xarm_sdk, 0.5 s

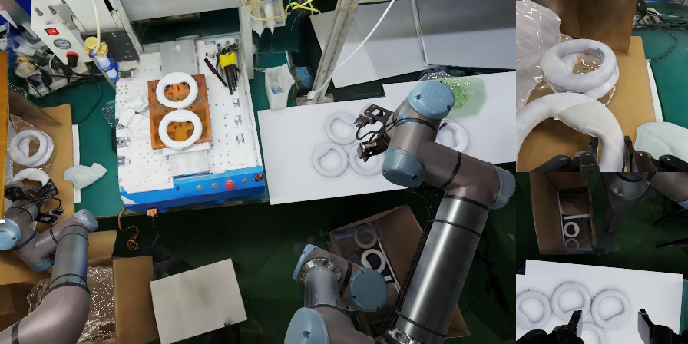R 305 -486 349, 1 1 -100, 29 96 1, 60. L 815 448 60, 66 -16 -73, -24 -97 0, 29. Camera 197 -60 1220, 24 -14 -96, -49 -87 0
right.set_servo_cartesian([305.1, -485.5, 349.3, 179.5, 0.2, 163.0])
right.set_gripper_position(587)
left.set_servo_cartesian([814.8, 448.2, 60.4, -179.9, -42.7, -14.2])
left.set_gripper_position(277)

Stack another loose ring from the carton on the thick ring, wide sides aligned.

right.set_servo_cartesian([216.3, -317.2, 371.9, 179.7, -0.1, 193.0])
right.set_gripper_position(584)
left.set_servo_cartesian([814.8, 448.2, 60.5, -179.9, -42.8, -14.2])
left.set_gripper_position(0)
